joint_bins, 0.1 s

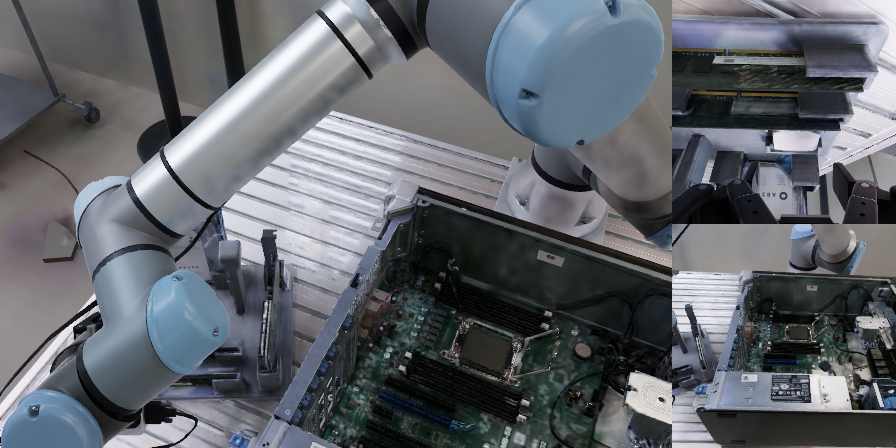R joints 50 -45 76 -93 -135 -234, 452 -447 55, -69 -34 -64, 43 -90 0, 64. Camera 747 -62 725, -59 -26 -76, -40 92 0

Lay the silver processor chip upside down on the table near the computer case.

128 129 128 127 128 128 188
